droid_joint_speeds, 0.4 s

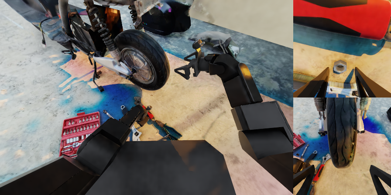R joints -26 23 10 -78 -38 47 46, 635 -155 391, 52 70 -49, 80 -61 -1, 99. L joints 22 4 -30 34 -2 -16 -58, 465 67 20, -5 5 -100, -68 -73 0, 48. Torso joints 320. Base. Camera 221 24 785, 50 -1 -87, -2 -100 0

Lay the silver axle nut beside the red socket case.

[0.00, 0.00, 0.00, 0.00, 0.00, 0.00, 0.00, 0.00, 0.04, 0.02, 0.00, -0.12, -0.01, 0.01, 0.08, 0.51, 0.000, 0.000, 0.000, 0.000]
